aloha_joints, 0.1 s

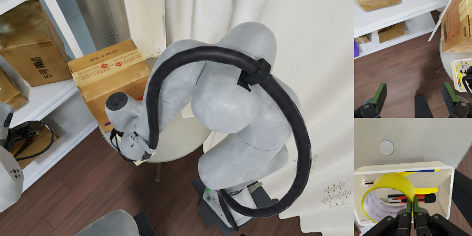R joints -12 4 46 -156 -8 158 129, 323 3 66, -1 0 -100, -100 -8 1, 7. L joints 5 -64 5 -161 1 126 10, 346 280 407, 49 0 -87, 1 -100 1, 90. Camera -84 33 988, 41 -24 -88, -50 -87 0
[0.088, -1.113, 0.095, -2.806, 0.017, 2.202, 0.169, 1.00, -0.212, 0.071, 0.806, -2.725, -0.141, 2.766, 2.244, 0.07]

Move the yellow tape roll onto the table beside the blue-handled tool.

[0.088, -1.113, 0.095, -2.806, 0.017, 2.202, 0.169, 1.00, -0.205, -0.149, 0.862, -2.729, 0.227, 2.616, 1.863, 0.00]
